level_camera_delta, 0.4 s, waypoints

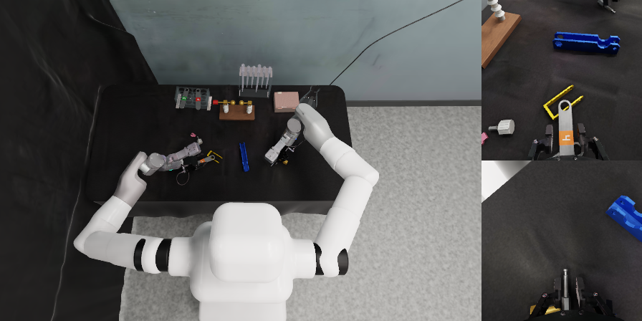R 166 1209 420, -28 90 -32, -76 -1 65, 19. L -159 1198 420, 65 68 33, 38 8 -92, 34. Camera 1245, 1 94 33, 100 -1 0

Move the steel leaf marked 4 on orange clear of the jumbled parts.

R502520498500500500499 L500523500500500501501
